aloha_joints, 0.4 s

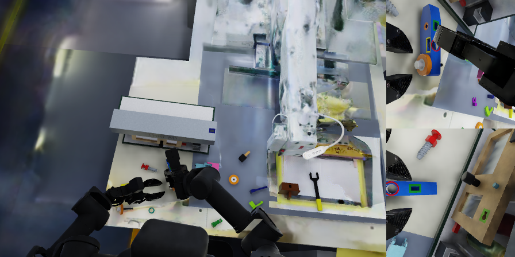R joints -26 -12 51 -95 -73 55 -59, 405 54 71, 45 18 -88, 39 -92 1, 43. L joints 14 39 -21 -106 3 15 -38, 322 110 49, 31 -71 -63, -91 -40 0, 33. Camera 62 -41 1441, 37 2 -93, 9 -100 1
[0.237, 0.682, -0.374, -1.851, 0.052, 0.254, -0.658, 0.31, -0.452, -0.211, 0.898, -1.653, -1.273, 0.965, -1.025, 0.41]

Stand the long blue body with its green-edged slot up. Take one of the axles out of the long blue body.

[0.236, 0.681, -0.378, -1.849, 0.047, 0.254, -0.653, 0.32, -0.466, -0.193, 0.942, -1.612, -1.210, 0.921, -0.972, 0.40]
